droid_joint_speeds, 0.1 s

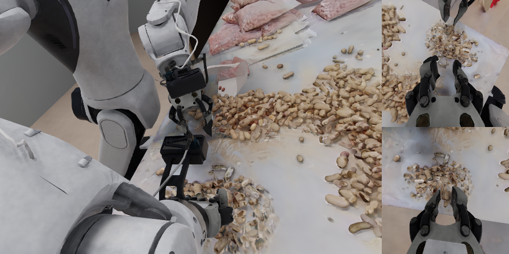R joints 30 -32 -75 -70 -69 -44 -51, 370 -383 87, -3 64 -76, 100 4 0, 26. L joints 18 -91 8 -90 23 28 -33, 323 -248 121, 31 -67 -67, -91 -42 0, 33. Camera 507 -574 476, -39 65 -65, 92 24 -31

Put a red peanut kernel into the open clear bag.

[0.34, 0.16, -0.08, -0.61, 0.31, -0.04, 0.75, 0.78, -0.11, 0.37, -0.09, -0.37, -0.06, 0.04, -0.06, 0.72]
